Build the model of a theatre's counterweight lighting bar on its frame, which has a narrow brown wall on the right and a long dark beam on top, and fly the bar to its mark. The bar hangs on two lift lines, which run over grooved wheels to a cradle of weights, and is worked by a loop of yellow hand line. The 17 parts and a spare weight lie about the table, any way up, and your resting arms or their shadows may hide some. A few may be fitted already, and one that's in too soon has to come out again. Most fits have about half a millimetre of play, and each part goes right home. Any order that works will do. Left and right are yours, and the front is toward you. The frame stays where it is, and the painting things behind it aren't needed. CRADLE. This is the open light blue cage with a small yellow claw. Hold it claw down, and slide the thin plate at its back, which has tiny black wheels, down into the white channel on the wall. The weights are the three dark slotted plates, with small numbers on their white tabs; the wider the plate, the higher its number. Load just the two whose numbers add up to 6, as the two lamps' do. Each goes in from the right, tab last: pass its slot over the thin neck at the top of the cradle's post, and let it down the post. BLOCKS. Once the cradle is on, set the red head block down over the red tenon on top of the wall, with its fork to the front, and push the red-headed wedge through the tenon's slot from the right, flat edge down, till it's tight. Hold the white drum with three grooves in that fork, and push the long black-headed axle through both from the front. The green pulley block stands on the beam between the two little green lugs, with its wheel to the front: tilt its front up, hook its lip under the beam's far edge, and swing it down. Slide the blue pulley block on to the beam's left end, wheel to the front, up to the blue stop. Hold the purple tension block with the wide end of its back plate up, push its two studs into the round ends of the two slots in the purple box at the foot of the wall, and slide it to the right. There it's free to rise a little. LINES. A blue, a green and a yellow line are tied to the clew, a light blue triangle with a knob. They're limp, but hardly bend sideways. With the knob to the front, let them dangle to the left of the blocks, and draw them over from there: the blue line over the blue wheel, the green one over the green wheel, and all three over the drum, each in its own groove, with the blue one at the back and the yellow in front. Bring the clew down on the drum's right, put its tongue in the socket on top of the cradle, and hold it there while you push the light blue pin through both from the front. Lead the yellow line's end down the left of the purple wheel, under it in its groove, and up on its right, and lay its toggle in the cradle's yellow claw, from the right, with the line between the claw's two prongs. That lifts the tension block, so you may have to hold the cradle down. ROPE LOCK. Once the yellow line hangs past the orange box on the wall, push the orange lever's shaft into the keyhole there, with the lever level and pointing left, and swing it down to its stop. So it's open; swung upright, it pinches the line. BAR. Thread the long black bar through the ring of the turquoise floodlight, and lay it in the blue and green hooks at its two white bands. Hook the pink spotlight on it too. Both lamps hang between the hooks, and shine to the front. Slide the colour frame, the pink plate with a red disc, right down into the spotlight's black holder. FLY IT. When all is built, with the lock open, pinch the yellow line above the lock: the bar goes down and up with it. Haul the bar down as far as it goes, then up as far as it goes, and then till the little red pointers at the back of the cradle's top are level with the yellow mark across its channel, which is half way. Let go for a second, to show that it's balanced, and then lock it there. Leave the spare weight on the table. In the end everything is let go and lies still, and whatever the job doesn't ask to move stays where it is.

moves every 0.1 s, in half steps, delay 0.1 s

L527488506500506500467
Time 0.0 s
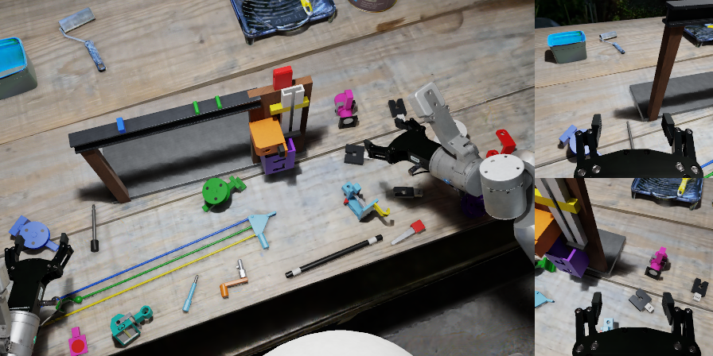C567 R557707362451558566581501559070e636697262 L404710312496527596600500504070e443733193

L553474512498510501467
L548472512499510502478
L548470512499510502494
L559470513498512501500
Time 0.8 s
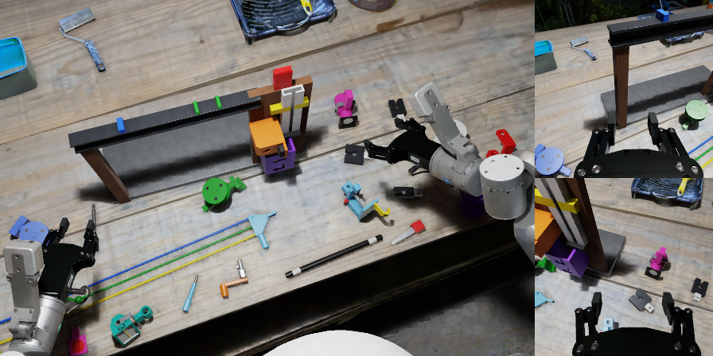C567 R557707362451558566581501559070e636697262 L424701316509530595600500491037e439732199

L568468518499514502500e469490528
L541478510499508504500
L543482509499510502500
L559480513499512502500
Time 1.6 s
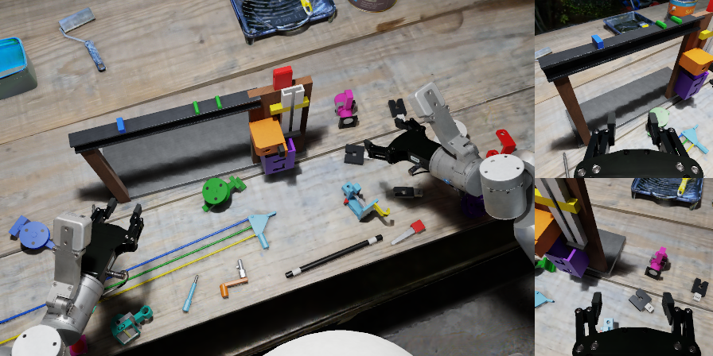C567 R557707362451558566581501559070e636697262 L446694322523533591597501475037e429728208

L571488515497514503500
L541492510499508504500
L543496511499510502500
L561500514498512501500e484486531
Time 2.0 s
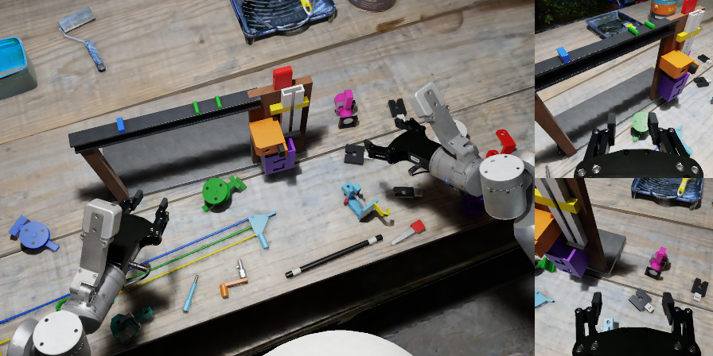C567 R557707362451558566581501559070e636697262 L458692324530535589594502467037e423724212

L571498515499514504500e482482538
L543496511501510502500
L543500511499510502500
L561508514498512501500
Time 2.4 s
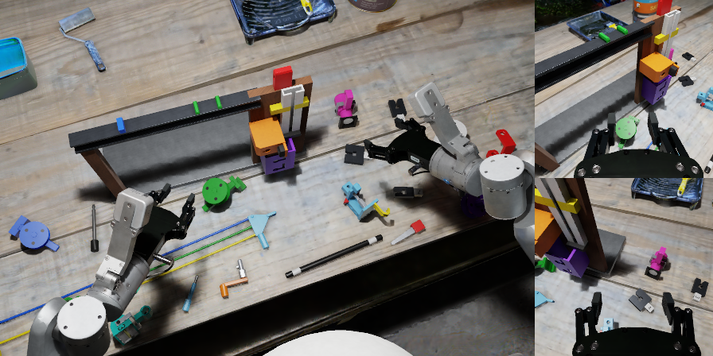C567 R557707362451558566581501559070e636697262 L469693326537537586592502460037e421721218

L573508516498514501500e488482538
L545504509500510500500e475474520
L538510512499508504500
L554520514497512503500
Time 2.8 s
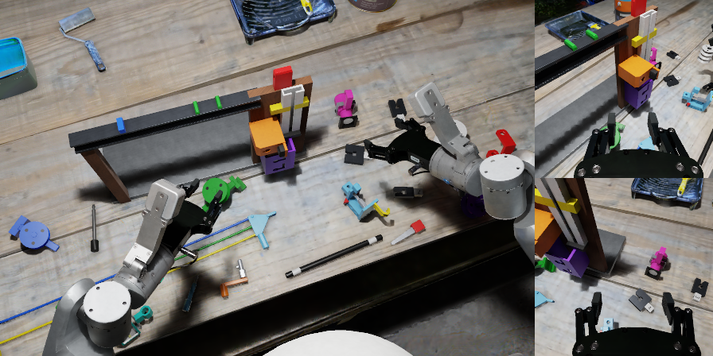C567 R557707362451558566581501559070e636697262 L480695329543538582588502453037e419719223

L571520515498514501500e492480533
L543510509500508500500e480476519
L537516509499508502500
L550526513499510502500
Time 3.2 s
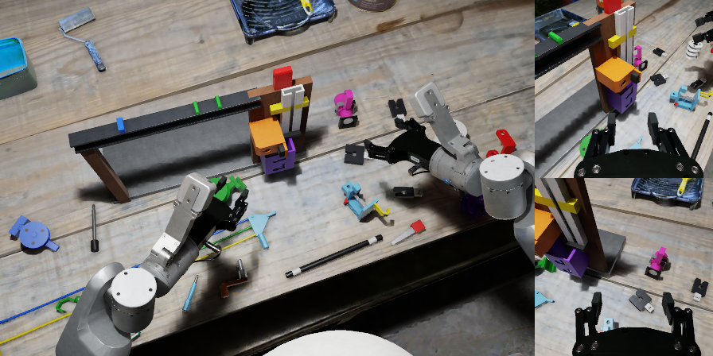C567 R557707362451558566581501559070e636697262 L490699331548540578584502447037e418716229

L567530514498514501500
L544518507498510501500e491480524
L541518508500508500500e489478524
L546530514499510502500
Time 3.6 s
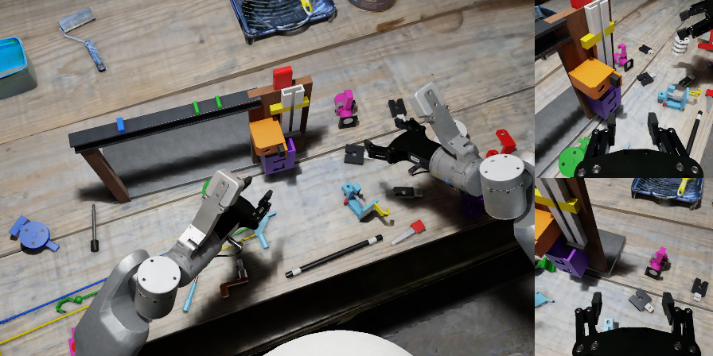C567 R557707362451558566581501559070e636697262 L501704333554541574580502440037e419715234

L561538514498512501500
L541520510499508502500
L542522506499508502500
L551532511500510500500
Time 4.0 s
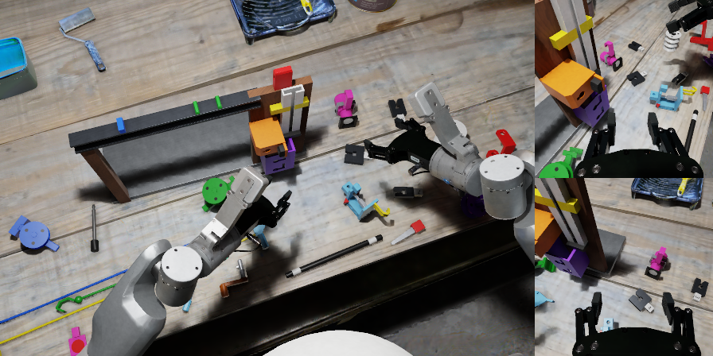C567 R557707362451558566581501559070e636697262 L510711336558542570576502435037e421714238

L562542510498514499500e516494530
L538526507498508501500e508492523
L535524508499508502500
L548534512499510502500
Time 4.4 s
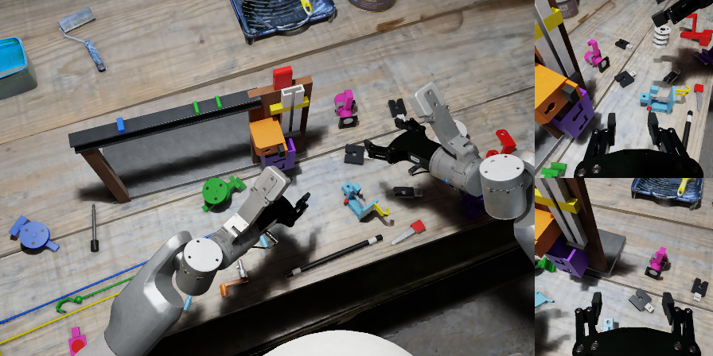C567 R557707362451558566581501559070e636697262 L519718337563543565571501430037e424713243

L557544511498512501500
L538524507498508499500
L537526509500506500500
L545534511500508500500
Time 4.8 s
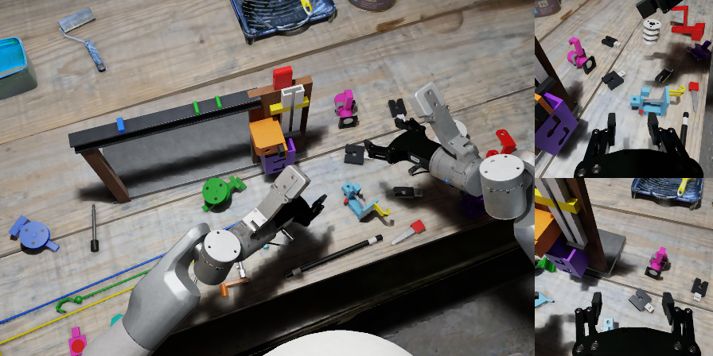C567 R557707362451558566581501559070e636697262 L528725340566544561567501426037e428713247

L548538506498510501500
L538528507499508502500
L532522505500506500500
L525518506500506500500
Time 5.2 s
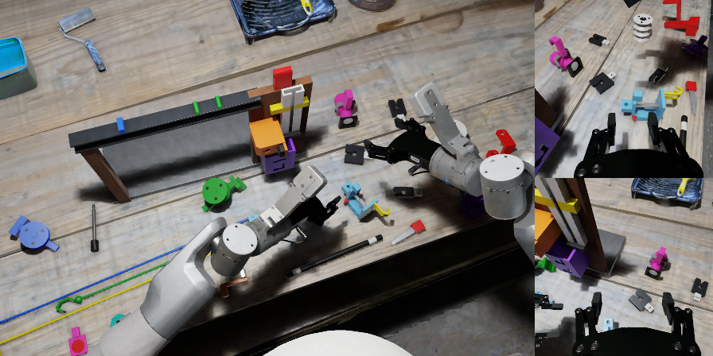C567 R557707362451558566581501559070e636697262 L536732341569545556563500422037e432714251

L522514504
L518510503500504500500
L516508503
L511506503
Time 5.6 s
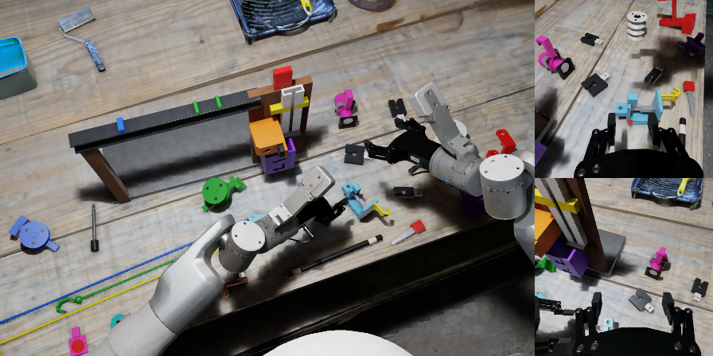C567 R557707362451558566581501559070e636697262 L539735342571546554561500421037e435714252

L512506502500502500500
L512508502
L514506502499504502500
L510502501
